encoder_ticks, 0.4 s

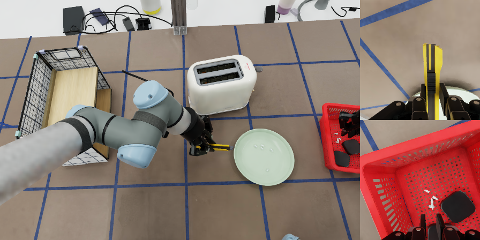R joints 54 -85 124 -131 -89 -11, 444 -522 77, 0 0 -100, -43 -90 0, 17. L joints -114 -110 -113 -45 58 -95, 415 -85 85, -16 -48 -87, 95 -31 0, 20. Camera 173 -23 799, 43 4 -90, -2 -100 -6
2665,1078,3457,561,1030,1927,17,752,800,765,1537,2713,968,20

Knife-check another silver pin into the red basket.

2685,1001,3417,677,1029,2076,17,752,800,765,1537,2713,968,0
